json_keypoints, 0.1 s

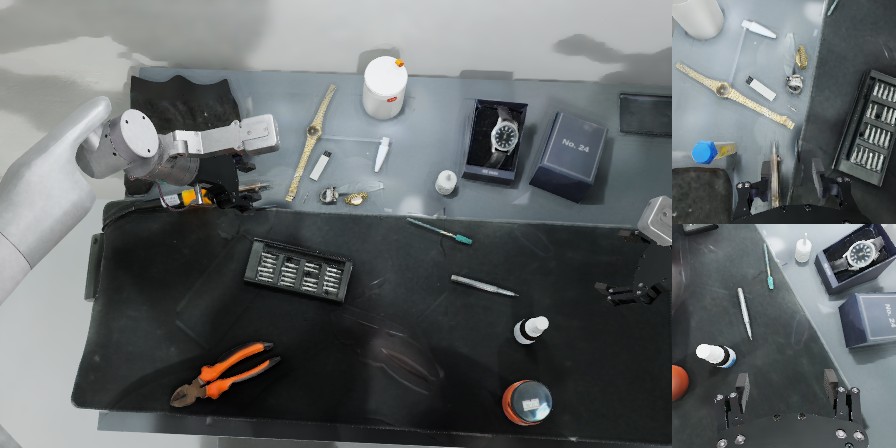R 382 -371 171, 28 56 -78, 90 -43 1, 71. L 495 131 102, 13 -51 -85, -97 -24 0, 40. Camera 142 -10 1208, 26 1 -97, 4 -100 0
{"right": {"points": [348.5, -438.3, 264.9, 340.6, -351.4, 171.0, 422.5, -390.1, 171.9]}, "left": {"points": [479.7, 191.7, 204.7, 466.0, 123.6, 102.3, 523.9, 138.0, 102.5]}}

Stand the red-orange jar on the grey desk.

{"right": {"points": [325.1, -437.1, 253.4, 314.2, -349.5, 160.3, 397.1, -386.1, 160.3]}, "left": {"points": [472.7, 224.3, 214.4, 457.4, 153.5, 112.8, 523.2, 172.9, 112.6]}}
